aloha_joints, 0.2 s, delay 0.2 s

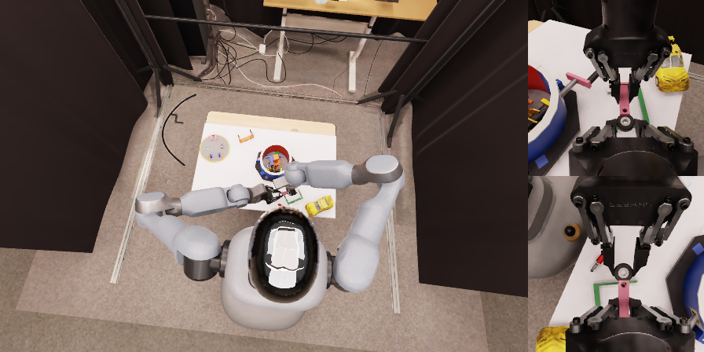R joints 23 66 -95 98 26 -41 -37, 362 -64 76, 0 0 -100, 91 42 0, 14. L joints 23 -41 56 -107 -44 23 -1, 343 -24 83, 28 -64 -71, -91 -41 1, 25. Camera -1 42 1400, 31 2 -95, 10 -99 1
[0.408, -0.715, 0.978, -1.867, -0.770, 0.397, -0.019, 0.24, 0.405, 1.152, -1.653, 1.702, 0.458, -0.713, -0.648, 0.13]

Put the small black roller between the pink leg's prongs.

[0.404, -0.732, 0.979, -1.858, -0.776, 0.406, -0.025, 0.14, 0.405, 1.152, -1.653, 1.702, 0.458, -0.713, -0.648, 0.00]
